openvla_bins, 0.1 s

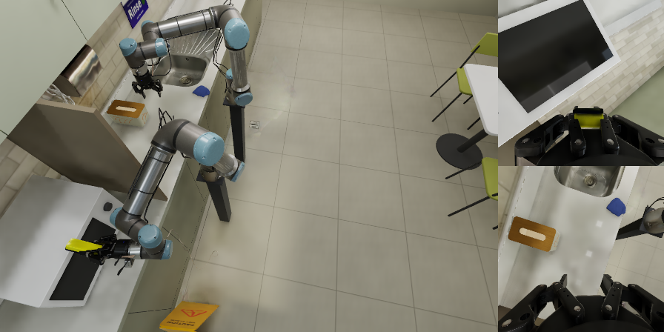R -534 -385 1339, 1 48 88, 99 -11 5, 79. L -633 320 939, -99 -5 -10, 6 47 -88, 38. Camera 1293, 0 -49 -87

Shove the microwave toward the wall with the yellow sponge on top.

128 128 128 128 128 128 231 125 131 126 139 132 126 0
